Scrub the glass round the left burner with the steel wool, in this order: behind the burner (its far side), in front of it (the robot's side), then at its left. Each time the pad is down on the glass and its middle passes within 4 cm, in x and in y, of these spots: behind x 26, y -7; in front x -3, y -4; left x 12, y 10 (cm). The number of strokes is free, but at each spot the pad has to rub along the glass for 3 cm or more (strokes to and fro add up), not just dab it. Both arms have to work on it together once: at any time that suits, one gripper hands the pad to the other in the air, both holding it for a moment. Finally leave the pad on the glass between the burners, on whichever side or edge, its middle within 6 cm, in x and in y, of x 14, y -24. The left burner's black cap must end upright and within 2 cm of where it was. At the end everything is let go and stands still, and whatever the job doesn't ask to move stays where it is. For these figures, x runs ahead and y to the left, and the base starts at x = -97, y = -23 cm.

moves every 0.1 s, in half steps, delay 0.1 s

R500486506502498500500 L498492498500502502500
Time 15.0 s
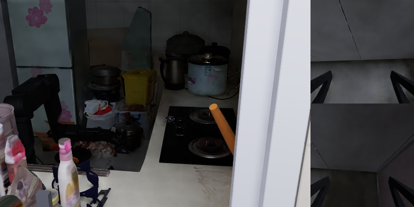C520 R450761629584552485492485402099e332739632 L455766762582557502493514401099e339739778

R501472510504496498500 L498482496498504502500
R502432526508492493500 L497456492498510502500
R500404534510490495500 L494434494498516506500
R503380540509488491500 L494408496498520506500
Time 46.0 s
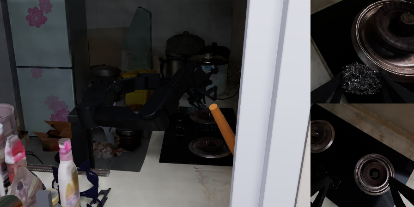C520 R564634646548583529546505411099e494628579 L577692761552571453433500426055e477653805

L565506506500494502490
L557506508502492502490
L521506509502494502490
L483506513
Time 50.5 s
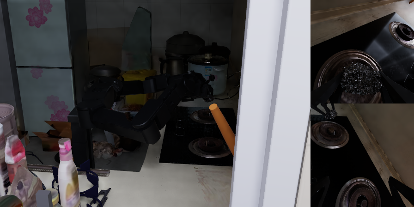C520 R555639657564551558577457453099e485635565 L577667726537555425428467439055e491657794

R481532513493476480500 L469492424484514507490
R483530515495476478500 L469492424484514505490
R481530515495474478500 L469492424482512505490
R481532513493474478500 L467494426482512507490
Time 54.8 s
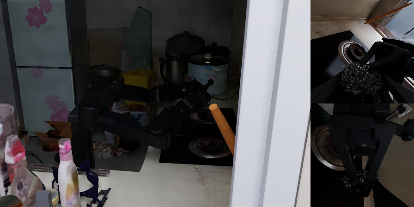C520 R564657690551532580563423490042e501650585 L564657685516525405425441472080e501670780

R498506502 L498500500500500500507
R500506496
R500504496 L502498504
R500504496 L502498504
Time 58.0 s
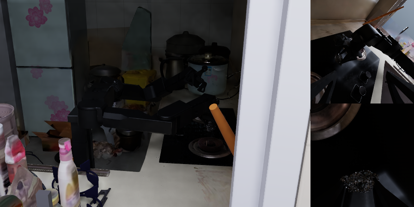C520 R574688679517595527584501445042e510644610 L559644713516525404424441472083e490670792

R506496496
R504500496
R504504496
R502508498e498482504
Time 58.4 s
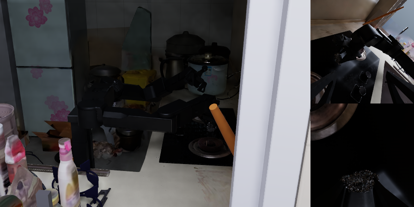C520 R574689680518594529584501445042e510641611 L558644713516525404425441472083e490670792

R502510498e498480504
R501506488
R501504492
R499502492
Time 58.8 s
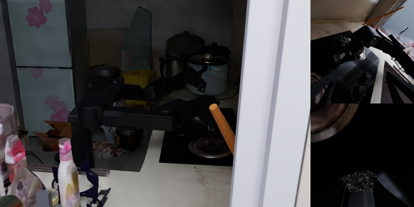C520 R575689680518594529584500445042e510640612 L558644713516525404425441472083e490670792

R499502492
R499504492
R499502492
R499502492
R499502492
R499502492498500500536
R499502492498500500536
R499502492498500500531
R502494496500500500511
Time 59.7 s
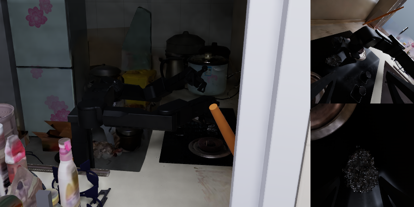C520 R574690680518595527584500445075e510640612 L558644713516525404425441472083e490670792

R502494496
R502494498
R502496498
hold
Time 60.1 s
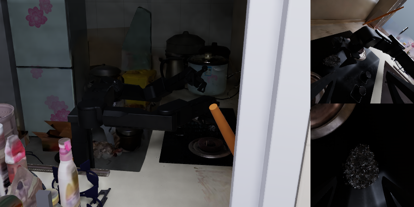C520 R574690679518595527584500445075e510640611 L558644713516525404425441472083e490670792

R495474492
R493450486
R488410477
R483380479
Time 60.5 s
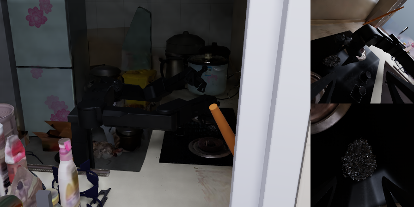C520 R573685675516595526583501444075e508636608 L558644713516525404425441472083e490670792

R481376483504498494500
R481388483504498496500e473422480
R487436493e481446491
R501474490493500492500
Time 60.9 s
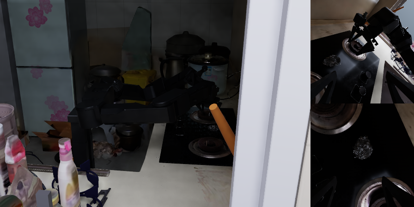C520 R570663672517594529583502444075e505626604 L559644713516525404425441472083e490670792

R498506502
R496514502
R496514502
R498512500
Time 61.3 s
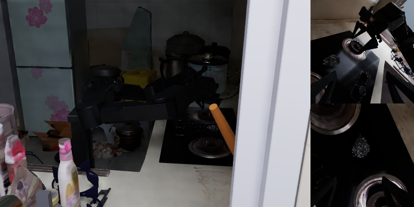C520 R570662672518594528583501444075e504623604 L559644713516525404425441472083e490670792

R498510502
R498510500
R498508502
hold
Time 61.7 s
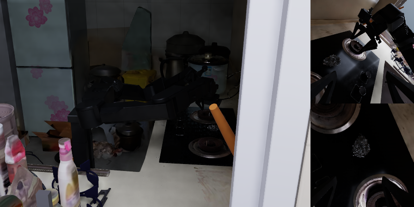C520 R569664672518594528583500445075e504624604 L559644713516525404425441472083e490670792

hold
hold
hold
hold
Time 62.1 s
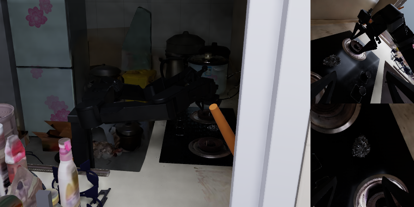C520 R569664672518594528583500445075e504624604 L559644713516525404425441472083e490670792

hold
hold
hold
hold
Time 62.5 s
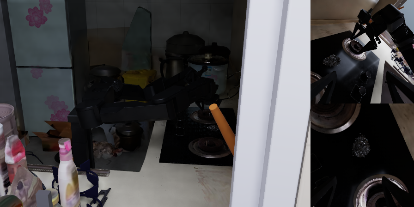C520 R569664672518594528583500445075e504624604 L559644713516525404425441472083e490670792

hold
hold
hold
hold
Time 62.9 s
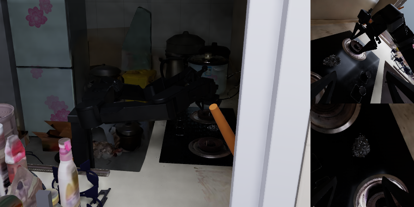C520 R569664672518594528583500445075e504624604 L559644713516525404425441472083e490670792

done
